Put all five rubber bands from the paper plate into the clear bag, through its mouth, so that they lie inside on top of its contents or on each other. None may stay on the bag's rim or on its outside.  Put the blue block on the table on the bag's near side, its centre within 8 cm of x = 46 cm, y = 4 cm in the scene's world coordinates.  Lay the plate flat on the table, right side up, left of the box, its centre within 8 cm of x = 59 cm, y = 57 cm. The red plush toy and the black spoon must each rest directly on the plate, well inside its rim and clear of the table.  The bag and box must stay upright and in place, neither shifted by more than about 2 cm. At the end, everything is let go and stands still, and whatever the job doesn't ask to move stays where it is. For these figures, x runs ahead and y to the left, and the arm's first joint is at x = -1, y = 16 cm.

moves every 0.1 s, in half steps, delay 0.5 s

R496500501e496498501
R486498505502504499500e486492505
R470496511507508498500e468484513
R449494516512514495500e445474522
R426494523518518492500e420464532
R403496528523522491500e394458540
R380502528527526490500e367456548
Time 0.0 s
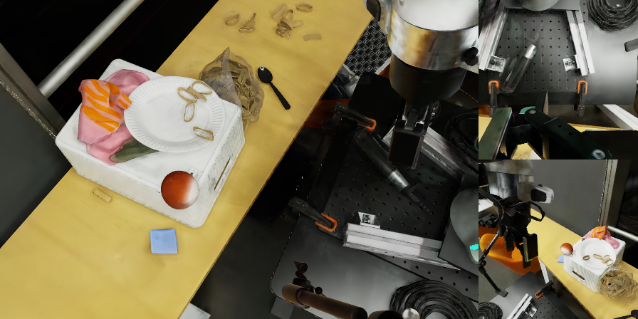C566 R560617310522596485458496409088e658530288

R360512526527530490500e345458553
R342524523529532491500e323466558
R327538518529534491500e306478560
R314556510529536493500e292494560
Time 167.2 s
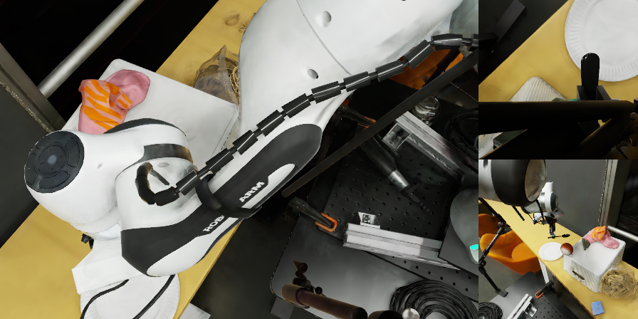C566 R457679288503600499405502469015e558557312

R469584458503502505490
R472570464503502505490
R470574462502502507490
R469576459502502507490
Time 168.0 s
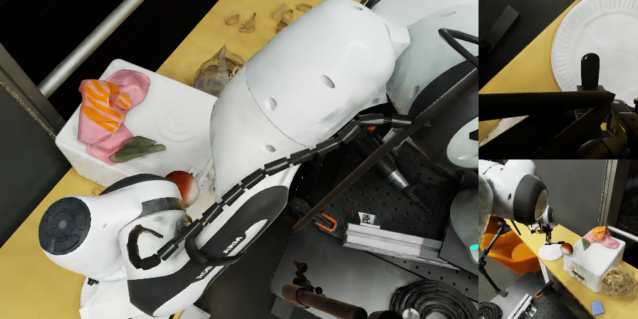C566 R454699276503600499405503469015e549572307

R469580459502502507490
R473564469502502507490
R475560475502502507490
R476554482502502507490
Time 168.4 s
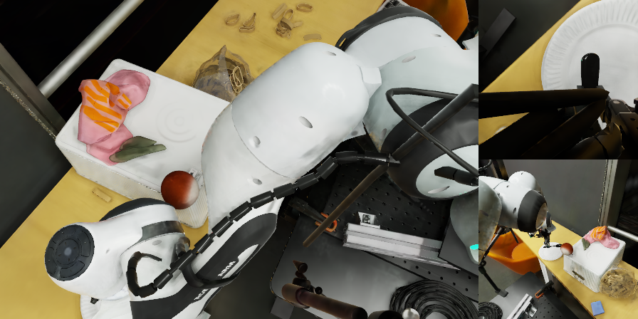C566 R452709270503600499405503469015e546581303

R476542488502500507490
R480540491502500507490
R482538491504500507490
R483534494504500507490
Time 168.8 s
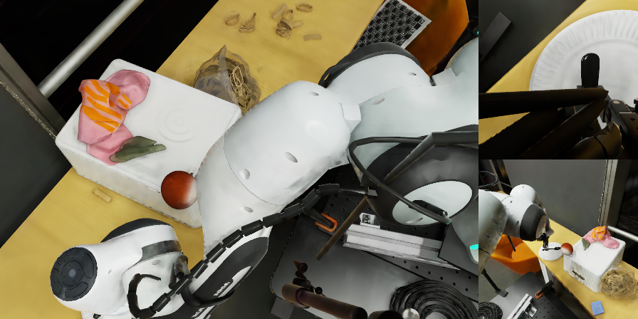C566 R451719265504600499405503469015e544590300

R485526494504500507490
R485524494502500507490
R487524495502500507490
R486526497502500507490
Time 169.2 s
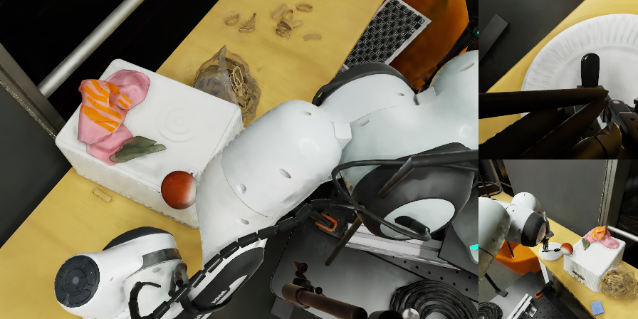C566 R450725263503600499405503469015e543596298

R489528495502500507490
R487526495502498507490
R487520495502498507516
R487514495502498507516
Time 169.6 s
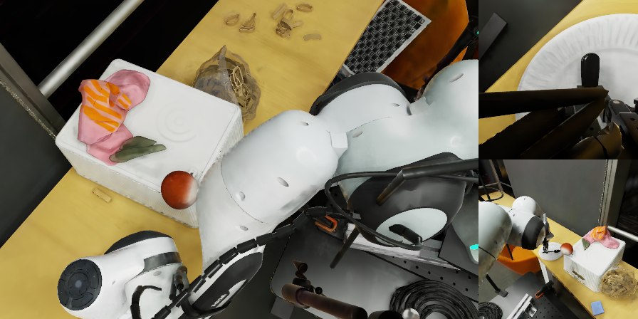C566 R449728263503600499405503469015e543600297

R487510495502498507516
R489508495502498507509
R491506496503498505500
R495506497
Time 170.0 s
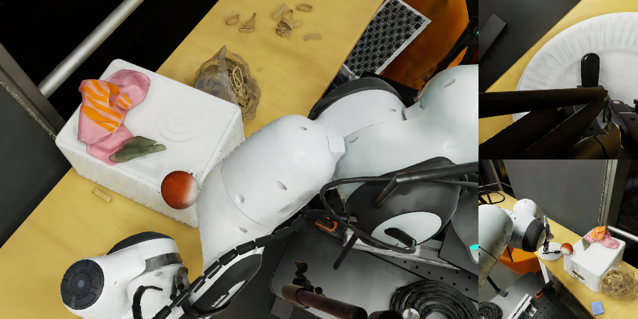C566 R449731263503600499405503470015e543602297

hold
hold
hold
hold
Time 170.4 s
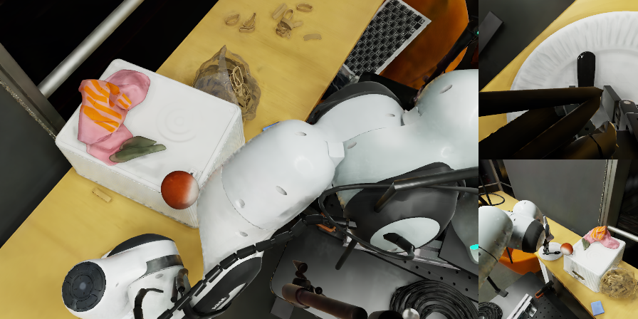C566 R448732263502600499405501469031e543603296

hold
hold
R504498499
R504498499
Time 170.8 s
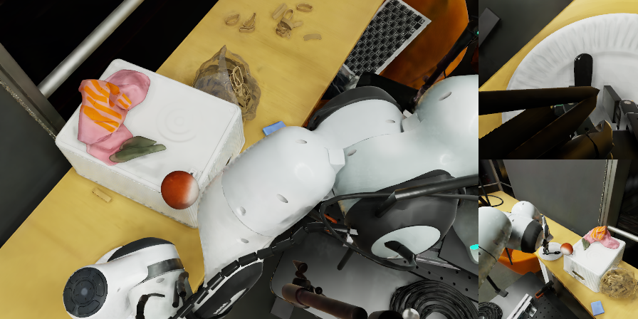C566 R447732263500600501405500468032e543604295

R504500499
R504500499
R504498499
hold
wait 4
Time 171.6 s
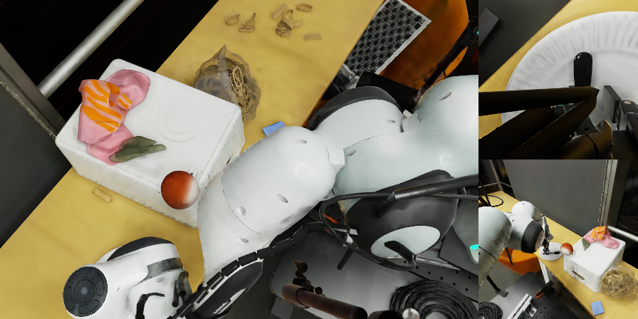C566 R447732263500600501405500469032e543604295

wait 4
R500464500
R502434500
R504390515500500500540
R511360531500500500540
R521344550500500498540
R531340565501500496540
R544346574503498495535
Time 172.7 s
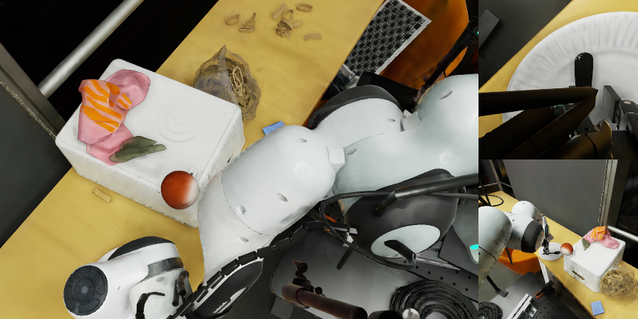C566 R447732263500600500405500469032e543602295

R551350578503496495526
R562360585503496495517
R568368591501496494509
R580382602500496498500
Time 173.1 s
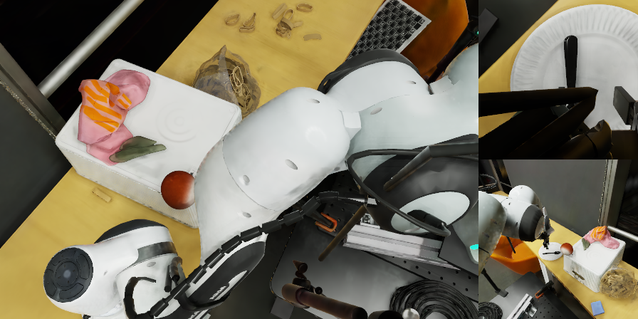C566 R445713266497600499405497470057e544588299

R587394610501494504500
R586416601500494508500
R581432590499494512500
R574444576499496514500
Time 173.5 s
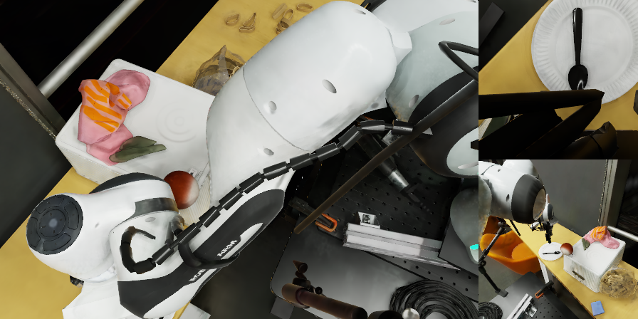C566 R448692278497600499404497471087e550569307

R556458551499496512500
R552462548499494512500
R546464546499494512500
R544466548497494512500
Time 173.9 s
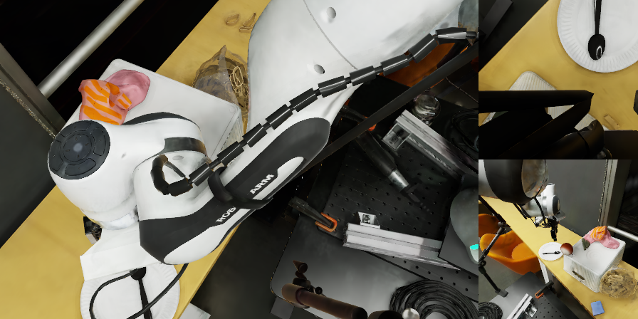C566 R455679292495600499404495471087e560555314

R538468546499496512500
R526470535500496510500
R521472526500494508500
R514474518501494506500
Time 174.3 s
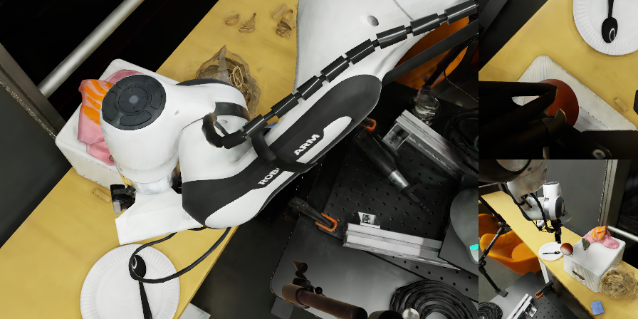C566 R466673304489599498405489472087e570544318

R509474514501494506500
R505476514501494506500
R501476513501494506500
R501478513501496506500
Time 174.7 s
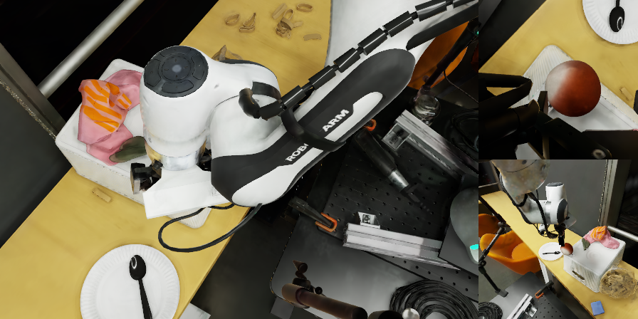C566 R472671312485599497405484472087e577539319

R499478512501496506500
R497478512501496506500
R494478507499494504500
R491480502499494504500
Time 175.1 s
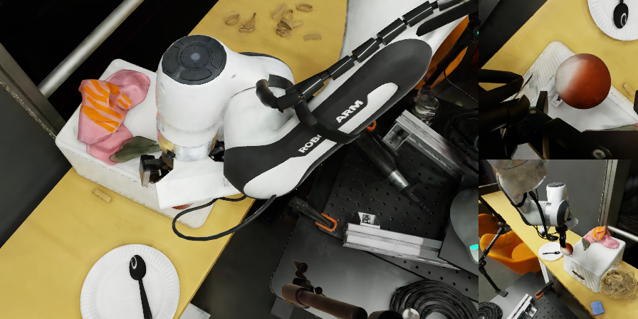C566 R475670314483598497406483472087e580537320

R488480499501494504500
R486482497501494504500
R486482497501494504500
R486482497
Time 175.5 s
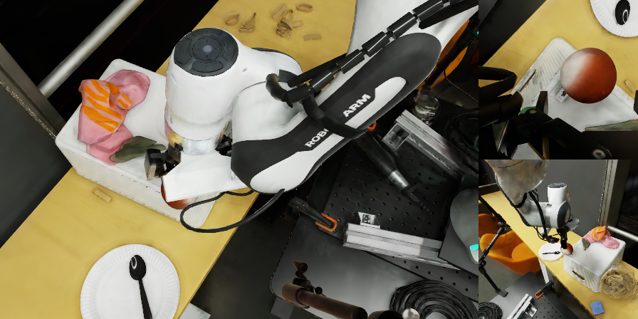C566 R477670317482598497406481472087e581536320

R488484499
R490488500
R492494500
R494498501
